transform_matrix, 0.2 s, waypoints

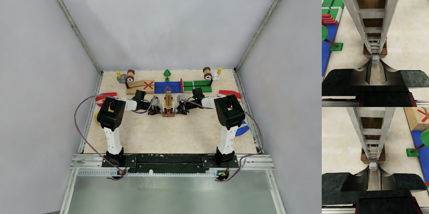R 341 -65 27, 0 91 -42, 100 0 0, 25. L 340 58 27, 1 -91 -41, -100 -1 0, 25. Camera -156 12 972, 49 4 -87, 1 -100 -4
right matrix: -0.005 1.000 0.000 0.341 0.420 0.002 0.907 -0.065 0.907 0.004 -0.420 0.027; gripper: 0.025
left matrix: 0.003 -1.000 0.005 0.340 -0.411 -0.006 -0.912 0.058 0.912 0.000 -0.411 0.027; gripper: 0.025

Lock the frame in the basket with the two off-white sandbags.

right matrix: -0.017 1.000 -0.026 0.337 0.396 0.030 0.918 -0.052 0.918 0.006 -0.397 0.031; gripper: 0.000
left matrix: -0.009 -1.000 -0.018 0.337 -0.388 0.020 -0.921 0.048 0.921 -0.002 -0.389 0.033; gripper: 0.000
